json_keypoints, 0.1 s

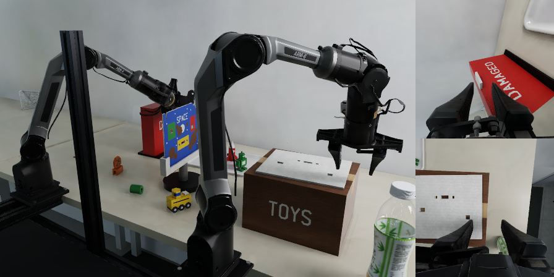R 273 -493 193, 34 4 -94, 10 -99 0, 63. L 501 196 200, 82 43 -37, -40 -3 -92, 39. Camera -507 -614 491, 79 52 -31, 55 -84 0
{"right": {"points": [232.8, -498.1, 305.7, 268.9, -452.4, 193.0, 277.6, -534.6, 192.7]}, "left": {"points": [402.3, 145.0, 244.6, 489.3, 195.5, 172.8, 512.9, 197.0, 226.5]}}

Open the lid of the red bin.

{"right": {"points": [233.0, -498.3, 305.7, 271.1, -473.9, 192.8, 275.3, -513.5, 192.7]}, "left": {"points": [421.9, 162.5, 242.5, 508.7, 213.1, 170.4, 532.5, 214.8, 224.7]}}
